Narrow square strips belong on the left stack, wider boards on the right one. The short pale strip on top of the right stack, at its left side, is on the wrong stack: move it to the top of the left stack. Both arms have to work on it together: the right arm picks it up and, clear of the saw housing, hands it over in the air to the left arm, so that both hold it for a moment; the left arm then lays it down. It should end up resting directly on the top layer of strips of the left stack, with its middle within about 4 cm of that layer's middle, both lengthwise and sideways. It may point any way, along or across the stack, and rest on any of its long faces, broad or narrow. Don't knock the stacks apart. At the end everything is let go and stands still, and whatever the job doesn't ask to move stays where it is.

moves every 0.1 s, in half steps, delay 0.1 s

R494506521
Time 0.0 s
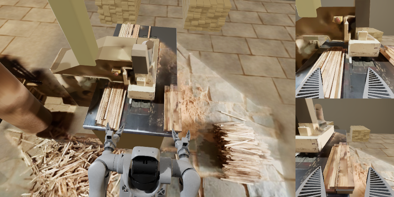C557 R573797366508537593600499492119e540745208 L441794377504536593600501496118e430740213

R487512539
R480516558500500500492
R477518566500500500492
R481514562
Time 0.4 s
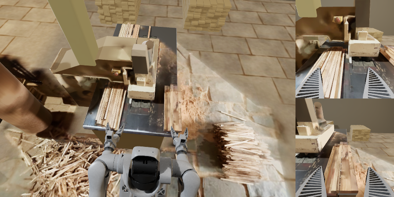C557 R570800374508538592600499492113e541754213 L441794377504536593600501496119e430740213

R481514562500498500490
R479518566498500500490
R481516562500500498495
R483514562498500498486
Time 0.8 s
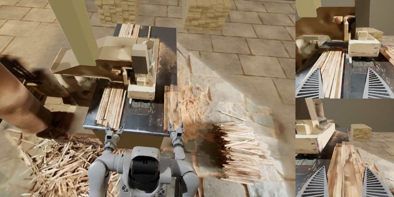C557 R566804386507539592600500492100e542768224 L441794377504536593600501496119e430740213

R479520566496498500486
R483514562496498500494
R483514562496500500485
R481518566494500500485
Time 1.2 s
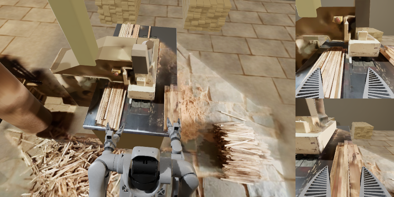C557 R562808397506542591600499493081e542778237 L441794377504536593600501496119e430740213

R483516560496500500494
R485516561496500500486
R481522566492500501486
R483518562494500500493
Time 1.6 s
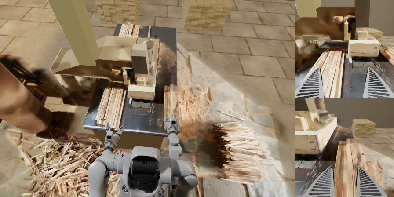C557 R558813409506546589600500493058e541785252 L441794377504536593600501496119e430740213

R485516561494500502489
R483522566492498503489
R483518562494498500495
R483518562494498500500
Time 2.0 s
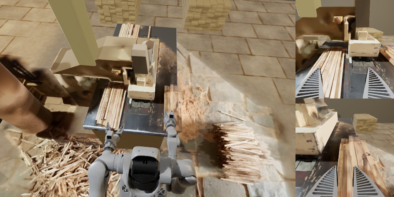C557 R555818421505551586600500494043e539789268 L441794377504536593600501496119e430740213

R485524559492500501500
R488520557494500500500
R493508537
R496508528
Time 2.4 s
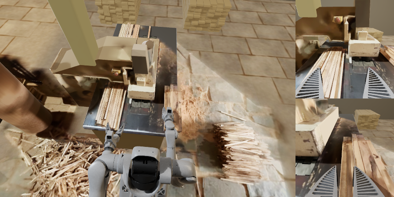C557 R552823431504555584600501495043e538790281 L441794377504536593600501496119e430740213

R498514528498500500500
R500510528
R502506524
R502504522500500502500
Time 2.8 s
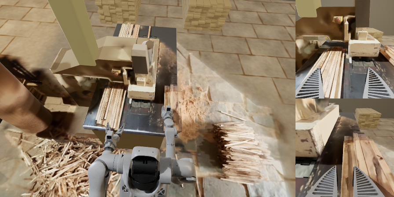C557 R551826436504556583600500495043e538789285 L441794377504536593600501496119e430740213

R503504518e512502521
R499502514
R505502512
R501502512498500500500
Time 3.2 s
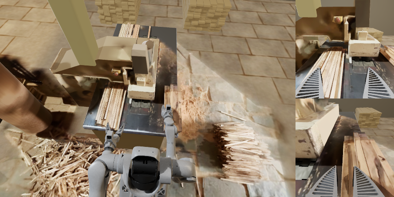C557 R551827439503556583600501495043e539789288 L441794377504536593600501496119e430740213

R501502514
R501502512
R500502506
hold
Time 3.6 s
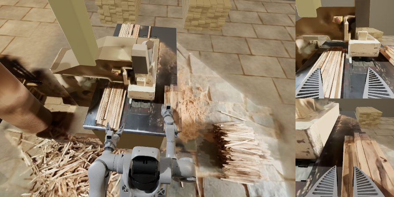C557 R551828441503557582600501495043e539789290 L441794377504536593600501496119e430740213

hold
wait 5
R503510508
R503522514
R503528516
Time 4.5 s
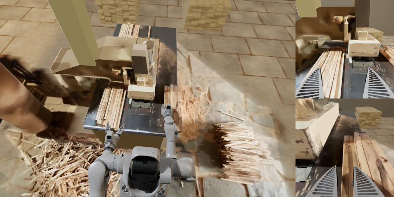C557 R552829442504557582600501495043e539789291 L441794377504536593600501496119e430740213

R501526516
R499516510
R499512508
R501512508
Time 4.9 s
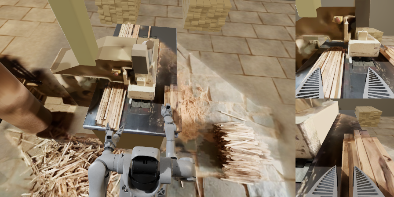C557 R552834444504557582600501495043e540789293 L441794377504536593600501496119e430740213

R501514508
R498512506
R498510504
R500508504
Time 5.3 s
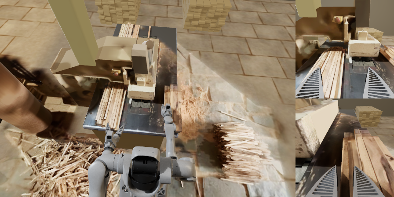C557 R552836446504557582600501495043e540789293 L441794377504536593600501496119e430740213

R500508506e512502501
R500508506e514504501
R500504502502500498492
R494500500502500498492
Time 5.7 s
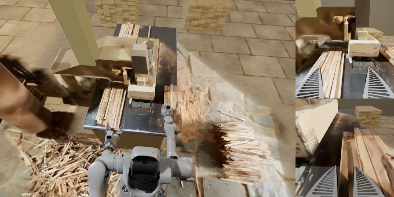C557 R553838447504557582600502494041e542789294 L441794377504536593600501496119e430740213

R494504498500498500484
R494506496498498500484
R496504496498498500484
R498504496498500500486
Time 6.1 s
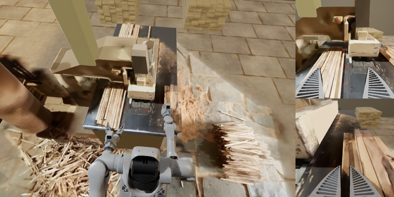C557 R553837447504556583600501494021e542789294 L441794377504536593600501496119e430740213

R498504496498500500492
R498504498500500500492
R498504498500500500492
R498504498
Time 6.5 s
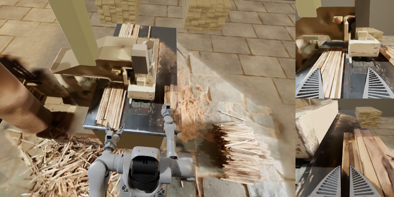C557 R552837447504556583600501494021e542789294 L441794377504536593600501496119e430741214

R498504498
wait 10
R497486492 L506504502498500496500
R497470488 L512508501497502492500
R492458471500500502490 L520512502497502486494
R488454453500500506490 L520518502495502484494
R489468459500500506490 L514514503495502490500e485512509
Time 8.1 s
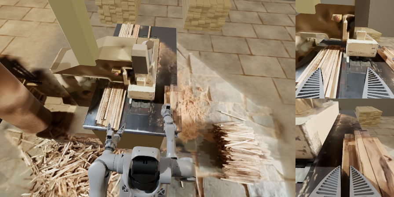C557 R551832442503557582600502495021e541789291 L444796377507538592600494495114e430742214

R484478455503502514490 L514514503495502490490e483512509
R476480444504502522490 L522518502495504486490
R479482439502502524490 L522518502495504484500
R473486440502502528490 L524520502493502483487
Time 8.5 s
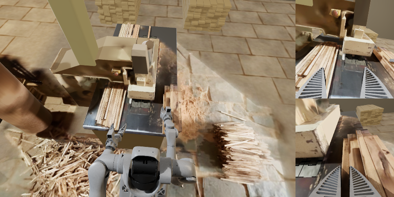C557 R546827432497556583599513495021e538789282 L448799377513540591599484493101e429745216

R465488441503502532490e485494441 L526522502492502481487
R475490458502502524490e497496456 L520516502495502486495e489516511
R477490464502504522490 L520518502495502486487e485516511
R463488461504504530490 L528524500493504483486
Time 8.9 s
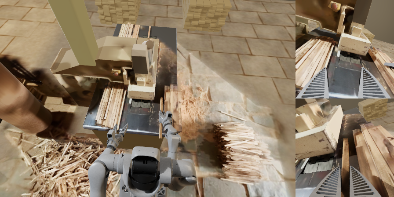C557 R539825422486554583594532494021e535788272 L453802378519542589596472493083e429749218

R472490472504502524490 L520518500495504488494
R468494478502504522490 L518514501495502488488
R450488480504504526490e493490462 L522518500493502483487
R452490482504502524490e505494461 L520518500495502484494
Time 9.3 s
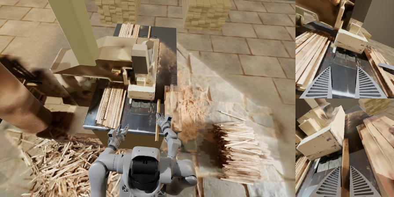C557 R530823416478549584587549494021e530785265 L457806377525544586592462492062e429752219

R457500485501502518490 L520516500495502486491e487512511
R441496491501502518490 L522518498495504484491e485512511
R435492491504504520490 L520520498495504486500
R437494495503504518490e506494471 L522520498495502486496
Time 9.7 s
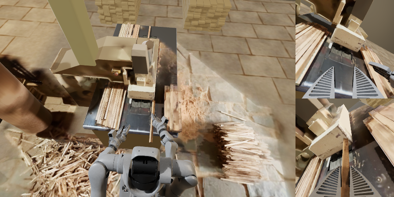C557 R517823413472545585579561494021e528783260 L462809377532544584587452492049e428755221

R436496497501502514490e516502479 L522518498493502485500
R446502498501502508490 L522518496493504485500
R442496503503502508490 L522516498495504484500
R440498505503502508490e502500494 L522518498495502484500
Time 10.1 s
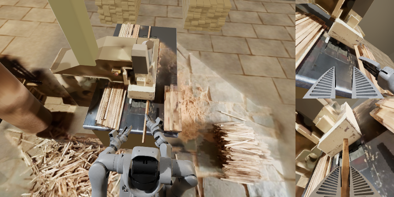C557 R503822412468541585573569495021e528782256 L467813377538544581581442492045e428758223

R446498506500504506490e512504497 L520516498495502486500e491510511
R473496508 L512510497497502492500e489504507
R479490512 L508510497498502494500
R475490512 L508508499497500492500
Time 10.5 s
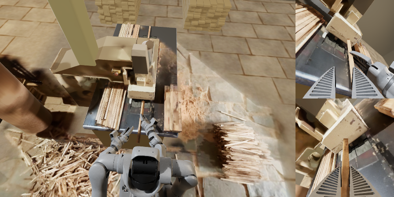C557 R492823411467541585570571493021e528782255 L470815376543543580576436493045e428760225

R477490512e517510509 L510508499497500492500
R485490511e525514508 L510506499498502494500
R491492511 L508506497498502494500
R491492511504500502490 L506504500
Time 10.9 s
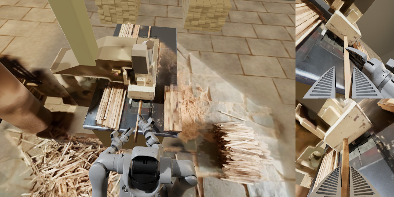C557 R486823412467541585570571493021e529783255 L472817376545542579573432494045e428761226

R493492511 L504504500498500496500
R495490508 L506504500
R495488508e517510507 L502506498
R497490510e521512508 L502504498500500498500e490500503
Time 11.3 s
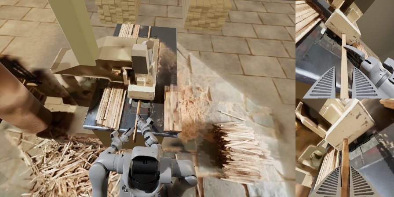C557 R483823412466540585570571494021e530783256 L473817376546542578572431494045e428761226

R499492510 L504504500500500496500e490500503
R499490508 L504504500
R503490508
R507490510
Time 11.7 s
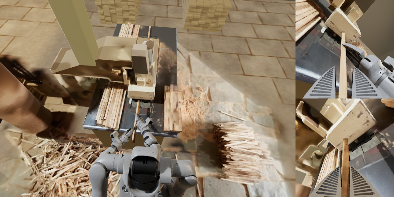C557 R482823412466540585570571494021e532784257 L473818375547541578571430494045e427761226

R507490510
R507490508
R504494506
R502496504
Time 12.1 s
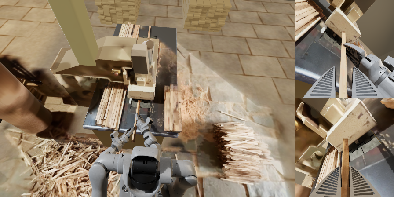C557 R482823413466539586570571494021e532784257 L473818376547541578571430494045e427761227

R502498504
R500498502
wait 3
L509508515498502500496
L516514529
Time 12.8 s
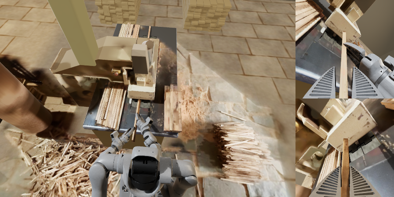C557 R483822413467539586570571495021e532784257 L473818376547541578571430494044e427762227

L520514530
L516514523
L509512515
L505510514498502502494
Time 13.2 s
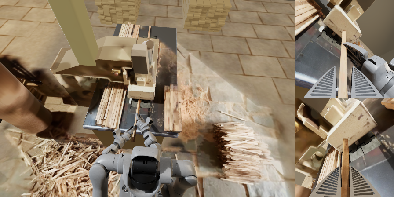C557 R483822413467539586570571495021e532784257 L477820381548541578570429494041e427768232

L505510512498502502494
L507508510
L507508508
L503508508
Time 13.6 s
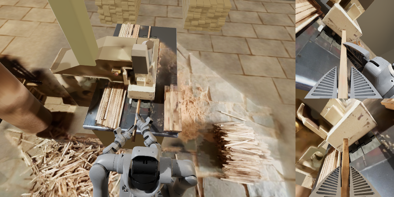C557 R483822413467539586570571495021e532784257 L478822384548542577570429494034e427770235

L503508508
L504508506
L504506504
L500506500498500500492
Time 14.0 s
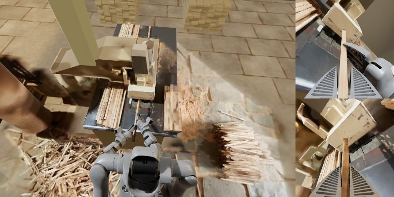C557 R483822413467539586570571495021e532784257 L479822386548542577570429494034e428772237

L500506498498500500492
L498504498500500500484
L500502498500500500484
L500500498500500502486
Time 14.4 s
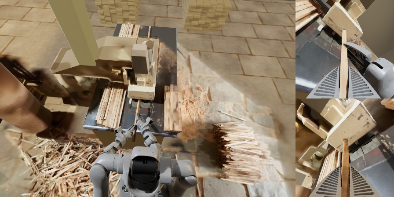C557 R483822413467539586570571494021e532784257 L479823386548542577570429495022e428772237

L500500498500500502492
L500502498500502500492
L500502498500502500492
hold
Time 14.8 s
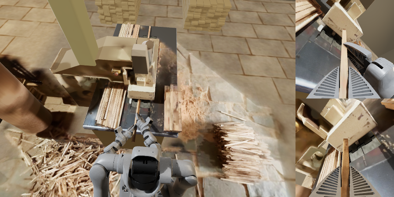C557 R483822413467539586570572495021e532784257 L479823386548542577571430494022e428772237

hold
hold
R502502500500500500517
R502502500500500500517
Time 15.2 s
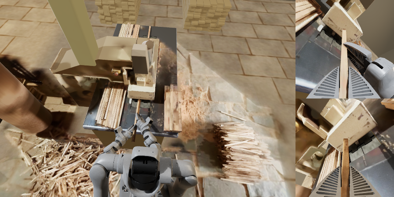C557 R483822413467539586570572495023e532784257 L479823386548542577571430494022e428772237

R502500500500500500513
hold
hold
hold
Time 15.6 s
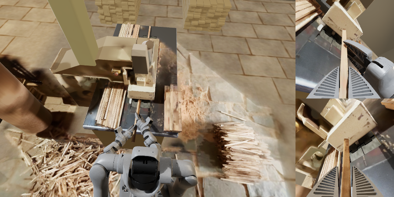C557 R483822413467539586570571495036e532784257 L479823385549542577571430494022e427772237

hold
R516486497500500500511 L492500501
R530470496500500500511 L484500503
R539464489498500500506 L462504505
R543462485 L444506506500500502490
R538470479 L437508509501500508490
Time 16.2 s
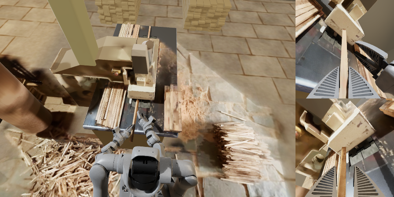C557 R490815413467538586569572495046e533785256 L473824386548542577571430494022e425772237

R530480478 L437508511501500510490
R524488478 L441506513501500510490
R525488480e517500485 L441508515501500514490
R525488480e517500485 L437508517503502518490
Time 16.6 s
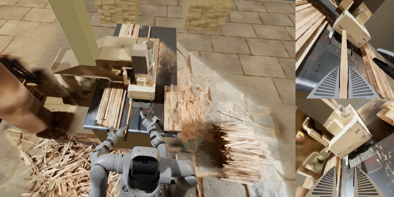C557 R496809410467538586569572495046e536785254 L459825388545545577576435494022e420771239

R523490480 L439508517503502518490
R519490480 L436508523504500522490
R519492482 L432508527504500526490
R517494485 L440506525504500524490
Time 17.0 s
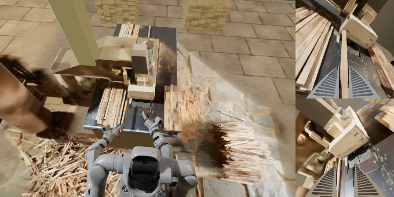C557 R501806407467538586569572495046e538784251 L447828391539550578584446493022e414770242

R515494485 L442508531504500528490
R517492485 L437510539504498532490
R511496487 L458504529504500522490
R509498489 L465502535504500524490
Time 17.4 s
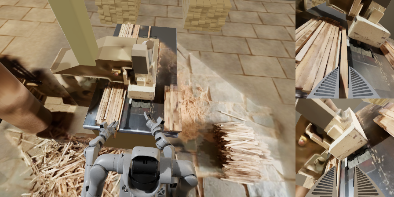C557 R504803405467538586569572495046e539784250 L435830397529555579592463492022e409770246

R511498489 L451508546504500532490
R507500491 L467500537504500522490
R503502492 L471500542504500520490
R503504492 L466506555502500526490
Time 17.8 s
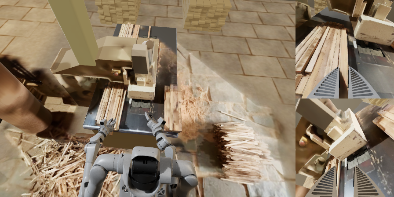C557 R506802404467538586569572495046e540784249 L427831404520557580597479491022e405771252

R504504494 L468504551504500524490
R502504494 L472502556504500520490
R500504496 L473504566503500518490
R500506496 L473500568503500516490
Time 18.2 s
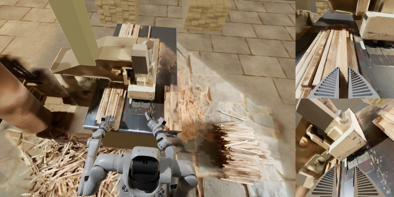C557 R507801403467538586569572495046e540784249 L421833414511558580599494491022e401773262

R500506496 L477502570503500512490
R500506496 L480504574502500506490
R500506496 L481502570
L486504571
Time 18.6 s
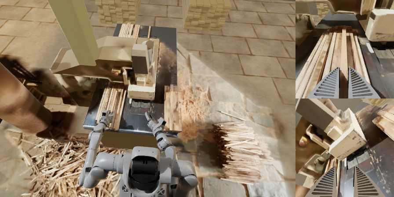C557 R507802403467539586569572494046e540784249 L417835427508559581600499491022e399776275

L491508569
L491504563
L494500547
L497502536
